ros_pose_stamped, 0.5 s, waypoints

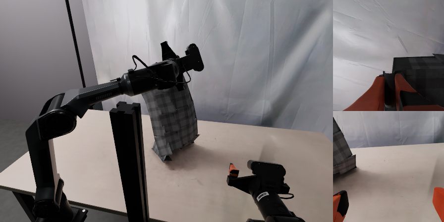R 177 -281 174, 96 8 -26, 6 -100 -8, 100. L 378 -17 445, 99 -2 -16, -15 -40 -90, 12. Camera -272 -95 620, 86 15 -49, 17 -98 0
right_pose: {position: {x: 0.1772, y: -0.2812, z: 0.1739}, orientation: {x: -0.793, y: -0.002, z: -0.608, w: 0.050}}
right_gripper: {position: 0.0998}
left_pose: {position: {x: 0.3782, y: -0.0166, z: 0.4450}, orientation: {x: -0.631, y: 0.424, z: -0.548, w: 0.349}}
left_gripper: {position: 0.0118}

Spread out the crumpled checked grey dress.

left_pose: {position: {x: 0.3612, y: -0.0372, z: 0.5787}, orientation: {x: -0.526, y: 0.379, z: -0.672, w: 0.358}}
left_gripper: {position: 0.0000}
